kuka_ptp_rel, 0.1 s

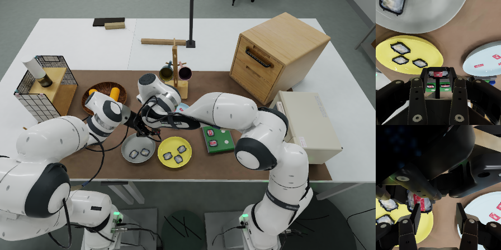R joints 36 24 16 -94 -10 116 -34, 419 128 120, -1 -2 -100, 100 2 -1, 53. L joints -7 -17 -11 -151 -59 129 -66, 391 152 117, 1 -64 -76, 100 2 0, 37. Camera -156 -12 1037, 53 -2 -85, -1 -100 2

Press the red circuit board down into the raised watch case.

R: GRIP(52.0)
L: GRIP(0.0)
